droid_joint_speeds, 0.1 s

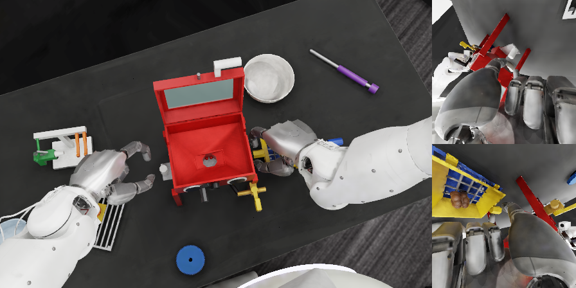R joints 98 -31 -62 103 -55 -47 -27, 448 -135 48, 16 32 -93, -96 27 -7, 29, tips -52 -76 198, -46 -109 197, -24 -75 100, -4 -78 94, 14 -85 84. L joints 96 -49 -44 92 -64 -15 8, 485 101 114, -5 -62 -78, 99 -11 3, 30, tips -47 78 197, -46 116 197, -22 76 100, -2 78 94, 15 87 84. Camera 225 53 964, 29 -11 -95, -37 -93 0

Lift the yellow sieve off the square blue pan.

[-0.02, 0.02, 0.01, -0.02, 0.01, -0.01, -0.02, 0.96, 0.034, -0.072, -0.031, 0.022, 0.056, -0.023, 0.000, 0.000, 0.000, 0.000, 0.000, 0.000, 0.000, 0.000, 0.000, 0.00, 0.00, 0.00, 0.00, 0.00, 0.00, 0.00, 0.67, 0.000, 0.000, 0.000, 0.000, 0.000, 0.000, 0.000, 0.000, 0.000, 0.000, 0.000, 0.000, 0.000, 0.000, 0.000]
